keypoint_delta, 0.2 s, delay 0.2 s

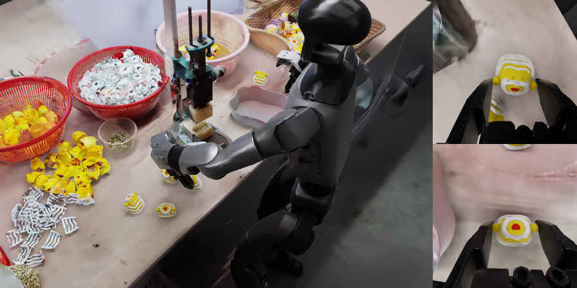R 248 973 1180, -29 94 16, 52 1 86, 48. L -75 974 783, 34 94 8, 22 0 -97, 48. Camera 1004, 0 73 68, 100 0 0

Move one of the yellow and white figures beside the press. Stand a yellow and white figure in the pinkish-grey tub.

R492445495514502494481502478 L511472497523489537513490505
